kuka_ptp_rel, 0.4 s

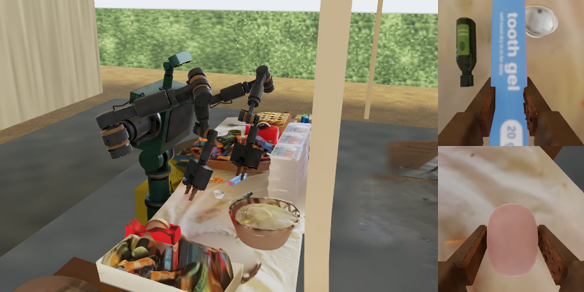R joints 31 115 127 98 138 -50 29, 181 -156 71, -28 -33 -90, -77 63 1, 37. L joints -33 73 37 -115 -117 27 32, 332 89 78, -14 -47 -87, -96 29 0, 17. Camera 865 -1682 906, -32 88 -34, 94 34 0

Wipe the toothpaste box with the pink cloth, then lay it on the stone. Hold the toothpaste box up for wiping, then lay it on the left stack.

R: PTP_REL {A1 4.84, A2 -1.22, A3 5.85, A4 1.51, A5 -13.29, A6 -8.59, A7 -20.68}
R: GRIP(17.6)
L: PTP_REL {A1 1.14, A2 9.87, A3 -9.86, A4 12.92, A5 -7.69, A6 9.27, A7 3.22}
L: GRIP(2.7)
